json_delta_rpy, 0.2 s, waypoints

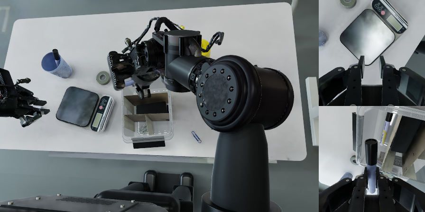R 404 5 190, 10 43 -90, -94 -27 -23, 16. L 317 308 178, 16 -24 -96, -85 -52 -2, 29. Camera 161 -193 851, 24 17 -95, 7 -98 -16

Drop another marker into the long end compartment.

{"right": {"position": {"x": 4.2, "y": -5.5, "z": -12.9}, "rotation": {"roll": -1.4, "pitch": 0.9, "yaw": -2.9}, "grip": 0.00}, "left": {"position": {"x": 0.6, "y": 21.5, "z": -13.4}, "rotation": {"roll": 1.9, "pitch": -0.5, "yaw": -2.4}, "grip": 0.32}}
